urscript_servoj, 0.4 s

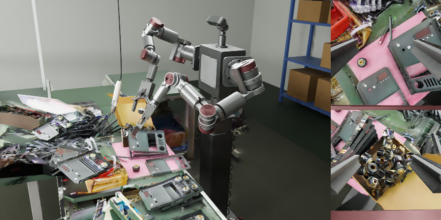R joints 23 86 -30 -79 91 47 63, 450 -69 177, 43 29 -86, 55 -83 0, 83. L joints 22 67 -37 -92 -51 87 -35, 537 198 183, 42 -31 -85, -57 -82 1, 81. Camera 938 1738 880, -32 -88 -34, -94 34 0
servoj([0.4032, 1.5059, -0.5161, -1.3729, 1.5846, 0.8161, 1.0948]) # right
rq_move(0) # right
servoj([0.3857, 1.1747, -0.6518, -1.5978, -0.8841, 1.5139, -0.6169]) # left
rq_move(4) # left

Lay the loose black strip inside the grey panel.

servoj([0.4014, 1.5027, -0.5144, -1.3658, 1.5886, 0.8157, 1.0845]) # right
servoj([0.3604, 1.3231, -0.6062, -1.2379, -0.9150, 1.2996, -0.4869]) # left
